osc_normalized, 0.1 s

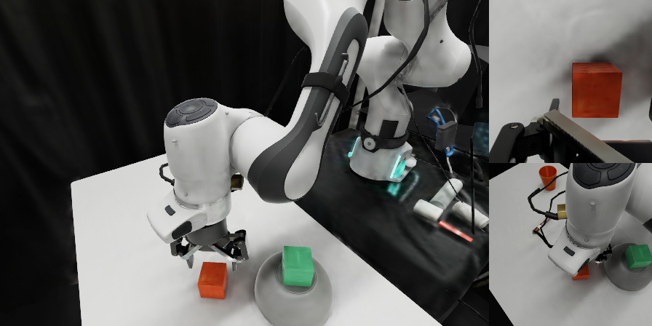R 607 55 83, -1 0 -100, -81 59 1, 85. Camera 705 357 554, -43 -71 -56, -85 53 -2

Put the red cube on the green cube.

[0.000, 0.000, 0.000, 0.000, 0.000, 0.000, -1.00]
